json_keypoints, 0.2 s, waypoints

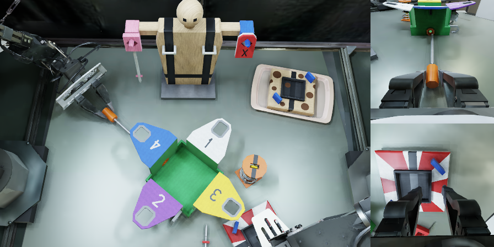R -141 -165 52, 1 -2 -100, -88 -48 0, 30. L 192 236 24, -62 -70 -35, -75 66 1, 21. Camera -176 27 808, 40 0 -92, 2 -100 0
{"right": {"points": [-142.7, -163.3, 172.3, -119.7, -153.5, 52.3, -163.1, -177.4, 52.3]}, "left": {"points": [266.4, 320.0, 66.2, 176.5, 249.3, 24.5, 207.1, 222.5, 24.0]}}

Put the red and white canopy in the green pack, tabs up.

{"right": {"points": [-140.4, -158.0, 165.8, -118.2, -146.8, 45.8, -162.3, -170.4, 45.8]}, "left": {"points": [266.4, 320.0, 66.2, 184.3, 242.5, 24.3, 199.4, 229.3, 24.1]}}
